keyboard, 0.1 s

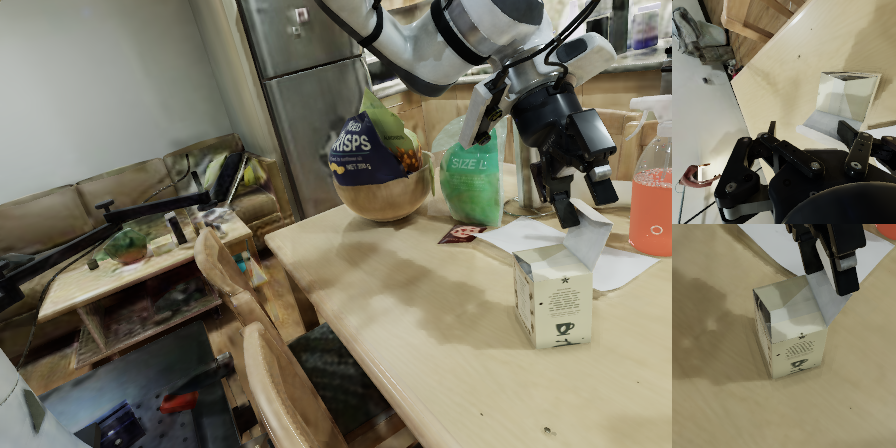R 249 241 425, 0 76 -64, 1 64 76, 88. Camera 416, -9 39 92, 97 23 0

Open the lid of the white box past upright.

> d2 f2 i1
